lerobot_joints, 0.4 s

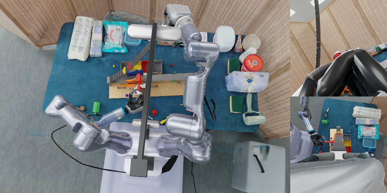R joints 174 -50 -95 -60 -146 57 176, 428 -42 606, -7 50 -87, 99 14 0, 16, tips -10 102 113, -23 124 133, -28 81 85, -45 82 78, -63 85 73. L joints -31 -88 5 -114 91 57 186, 301 60 200, 98 0 21, 11 -86 -49, 15, tips -6 94 115, 14 114 144, 16 84 79, 34 89 74, 51 87 66. Camera -70 -10 1304, 29 3 -96, 9 -100 0
{"right_j1.pos": 173.5, "right_j2.pos": -50.1, "right_j3.pos": -94.9, "right_j4.pos": -59.6, "right_j5.pos": -145.6, "right_j6.pos": 57.5, "right_j7.pos": 176.2, "right_grip.pos": 15, "right_thumb_x.pos": -10.0, "right_thumb_y.pos": 101.8, "right_thumb_z.pos": 113.2, "right_index_x.pos": -23.3, "right_index_y.pos": 123.9, "right_index_z.pos": 132.9, "right_middle_x.pos": -28.1, "right_middle_y.pos": 81.5, "right_middle_z.pos": 85.1, "right_ring_x.pos": -45.1, "right_ring_y.pos": 82.5, "right_ring_z.pos": 77.7, "right_little_x.pos": -63.1, "right_little_y.pos": 85.3, "right_little_z.pos": 72.6, "left_j1.pos": -31.0, "left_j2.pos": -88.3, "left_j3.pos": 5.4, "left_j4.pos": -113.5, "left_j5.pos": 91.5, "left_j6.pos": 56.9, "left_j7.pos": 185.7, "left_grip.pos": 14, "left_thumb_x.pos": -5.6, "left_thumb_y.pos": 94.2, "left_thumb_z.pos": 115.4, "left_index_x.pos": 14.4, "left_index_y.pos": 113.9, "left_index_z.pos": 144.0, "left_middle_x.pos": 16.3, "left_middle_y.pos": 83.9, "left_middle_z.pos": 79.2, "left_ring_x.pos": 34.1, "left_ring_y.pos": 89.5, "left_ring_z.pos": 73.7, "left_little_x.pos": 51.4, "left_little_y.pos": 87.5, "left_little_z.pos": 66.3}

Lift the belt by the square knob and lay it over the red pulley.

{"right_j1.pos": 173.5, "right_j2.pos": -50.5, "right_j3.pos": -95.5, "right_j4.pos": -59.5, "right_j5.pos": -145.0, "right_j6.pos": 57.8, "right_j7.pos": 176.2, "right_grip.pos": 0, "right_thumb_x.pos": -10.1, "right_thumb_y.pos": 101.6, "right_thumb_z.pos": 113.5, "right_index_x.pos": -23.3, "right_index_y.pos": 123.8, "right_index_z.pos": 132.9, "right_middle_x.pos": -28.1, "right_middle_y.pos": 81.5, "right_middle_z.pos": 85.1, "right_ring_x.pos": -45.1, "right_ring_y.pos": 82.5, "right_ring_z.pos": 77.7, "right_little_x.pos": -63.1, "right_little_y.pos": 85.3, "right_little_z.pos": 72.6, "left_j1.pos": -34.8, "left_j2.pos": -86.5, "left_j3.pos": 2.8, "left_j4.pos": -110.5, "left_j5.pos": 90.3, "left_j6.pos": 55.5, "left_j7.pos": 179.4, "left_grip.pos": 0, "left_thumb_x.pos": -5.5, "left_thumb_y.pos": 94.1, "left_thumb_z.pos": 115.7, "left_index_x.pos": 14.4, "left_index_y.pos": 114.1, "left_index_z.pos": 144.1, "left_middle_x.pos": 16.2, "left_middle_y.pos": 84.0, "left_middle_z.pos": 79.2, "left_ring_x.pos": 34.1, "left_ring_y.pos": 89.5, "left_ring_z.pos": 73.7, "left_little_x.pos": 51.4, "left_little_y.pos": 87.5, "left_little_z.pos": 66.3}
